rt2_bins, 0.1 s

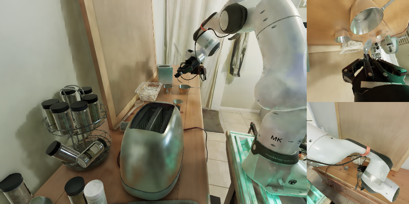R 413 -451 131, 54 71 -45, -69 68 24, 8. Camera 271 510 419, 27 -85 -44, -95 -30 -2

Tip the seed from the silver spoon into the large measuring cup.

0 128 130 126 127 139 118 255
